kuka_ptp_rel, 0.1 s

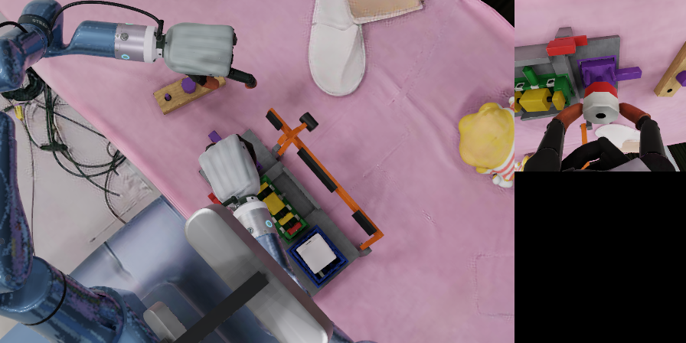R joints 83 -105 11 -79 -59 37 -55, 330 171 108, 43 8 -90, 10 99 13, 44, tips 29 99 121, 23 135 140, 4 69 73, -14 77 68, -33 79 67. L joints -38 -75 7 -49 107 87 -30, 409 262 210, 19 -45 -88, 57 -67 47, 53, tips -17 86 128, -3 132 151, 7 71 81, 25 77 72, 45 80 77. Camera 223 -9 1374, 10 11 -99, 74 -67 0

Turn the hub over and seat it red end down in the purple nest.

R: PTP_REL {A1 1.19, A2 0.09, A3 -0.09, A4 0.36, A5 1.41, A6 -0.77, A7 -1.33}
R: GRIP(0.0)
L: GRIP(60.7)
